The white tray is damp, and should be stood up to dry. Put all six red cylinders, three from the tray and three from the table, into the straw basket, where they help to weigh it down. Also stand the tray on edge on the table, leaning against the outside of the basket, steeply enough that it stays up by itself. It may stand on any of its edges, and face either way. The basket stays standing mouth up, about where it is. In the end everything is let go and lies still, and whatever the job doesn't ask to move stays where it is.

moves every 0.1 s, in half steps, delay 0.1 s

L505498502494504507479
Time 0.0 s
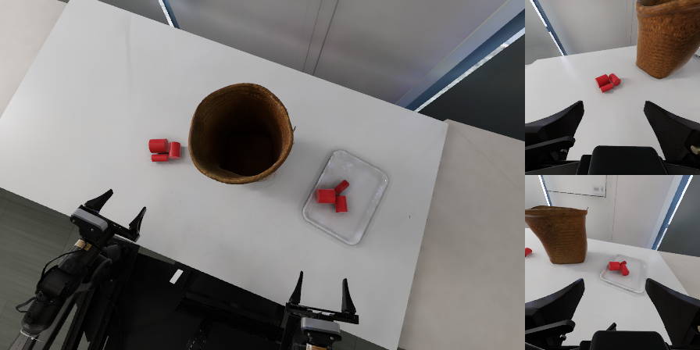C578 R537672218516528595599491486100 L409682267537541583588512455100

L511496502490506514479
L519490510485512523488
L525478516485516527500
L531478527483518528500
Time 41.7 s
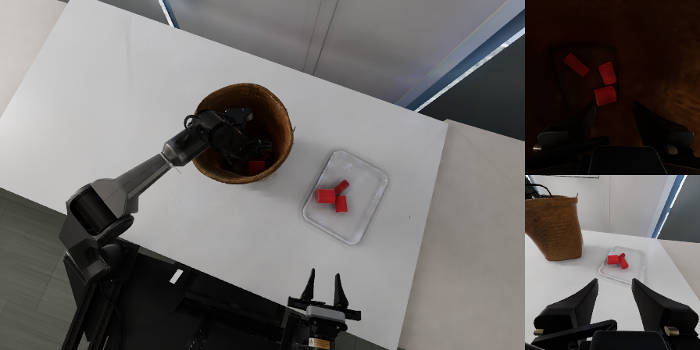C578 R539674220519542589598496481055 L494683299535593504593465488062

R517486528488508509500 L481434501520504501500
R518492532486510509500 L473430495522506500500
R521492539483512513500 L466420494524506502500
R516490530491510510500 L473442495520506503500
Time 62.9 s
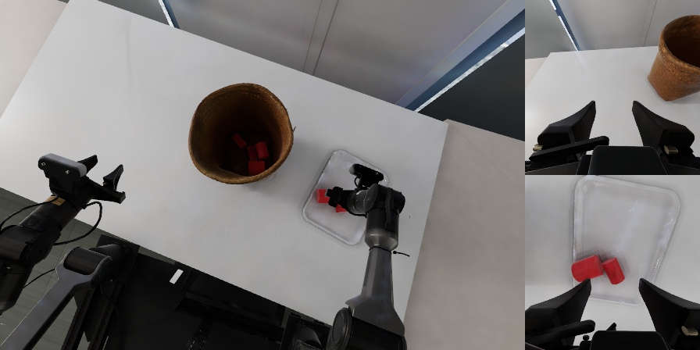C578 R561695264499600505593503463078 L410652286521561577594510466062

R499492503498534501500
R499492503498534501500
R500492504497534499500
R499492503497534499500
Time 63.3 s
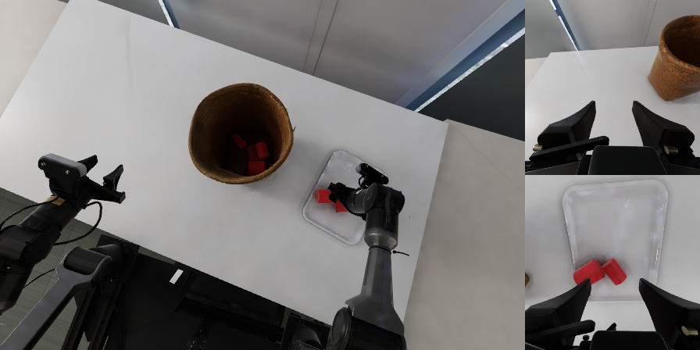C578 R561694265499600506583504445078 L410652286521561577594510466062

R498494501497534499500
R497494499497536499500
R498494501497536499500
R498494501496534501500
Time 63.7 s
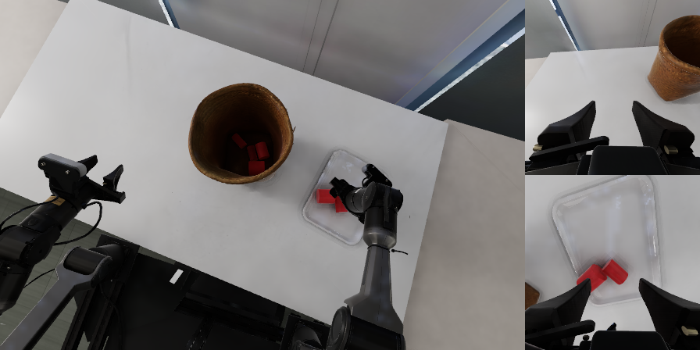C578 R561694265500600506570504429078 L410652286521561577594510466062

R498496501496534501500
R497496499496534500500
R497496499496536500500
R497496499497534499500
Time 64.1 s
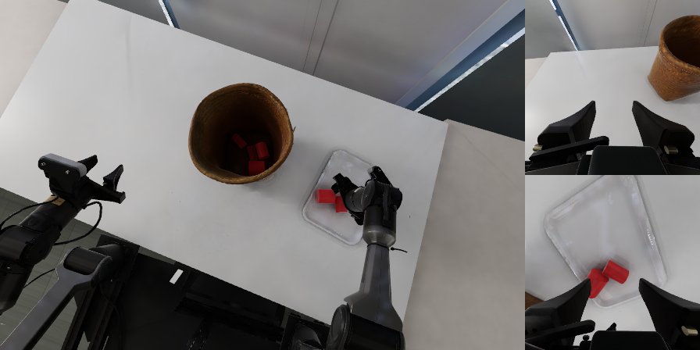C578 R561695265500600505554504416078 L410652286521561577594510466062

R497496499497534499500
R499498498496534500500
R499500498496534500500
R499504498496534500500
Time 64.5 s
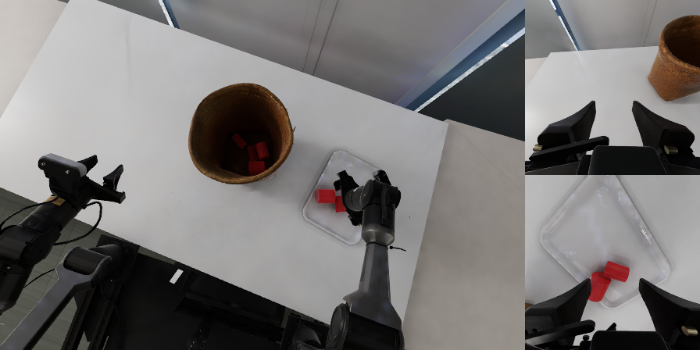C578 R561695265501600504535503407078 L410652286521561577594510466062

R499506498496536500500
R497508499496536500500
R497510499496534500500
R500522500496524500500
